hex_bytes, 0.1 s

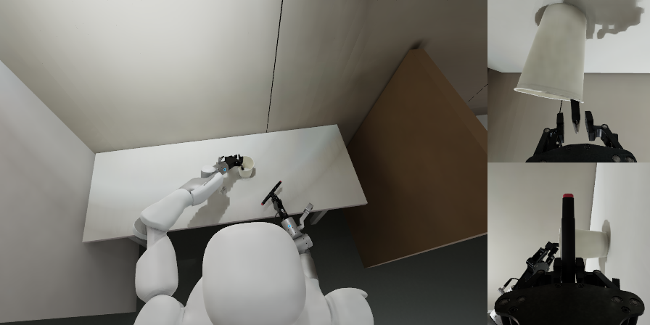R 132 1156 454, -43 0 90, 0 100 0, 15. L -32 1105 629, 47 57 68, -88 24 41, 28. Camera 1247, 0 88 48, 100 0 0

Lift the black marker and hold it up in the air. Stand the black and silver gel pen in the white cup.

800800800800800800FFF7FC8037FA80080080099E
